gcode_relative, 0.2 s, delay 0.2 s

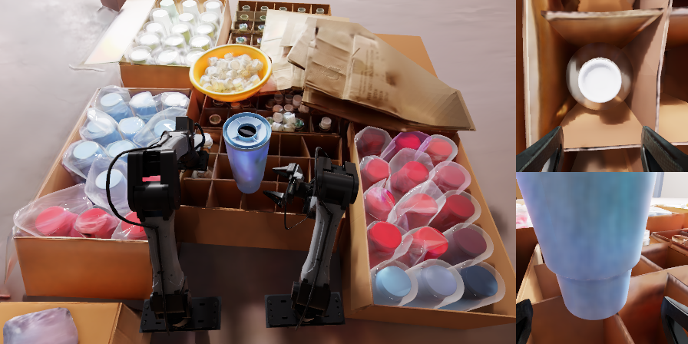R 403 -103 313, 37 93 -3, 93 -37 -3, 98. L 488 166 294, 30 -5 -95, -12 -99 1, 59. Camera -108 -28 1127, 56 -3 -83, -4 -100 1

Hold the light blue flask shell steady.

T1 G91 G1 X0.3 Y0.1 Z0.2 A0.2 B0.2 C-0.2 S98.2
T2 G91 G1 X0.3 Y0.2 Z-0.4 A0.0 B0.0 C0.0 S58.2
